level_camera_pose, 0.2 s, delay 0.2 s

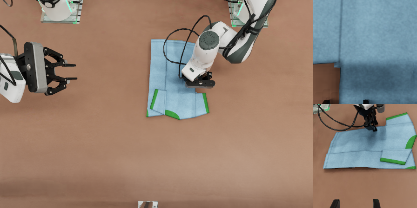R -266 650 324, 59 73 34, 9 37 -93, 39. L 185 1021 454, 1 100 -2, -100 1 5, 39. Camera 1040, 0 95 32, 100 0 0
R433663331559573534509537407039 L546755363501600498400501505039

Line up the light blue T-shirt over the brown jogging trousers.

R433662331559573534509537407038 L547755364501600498400501505038
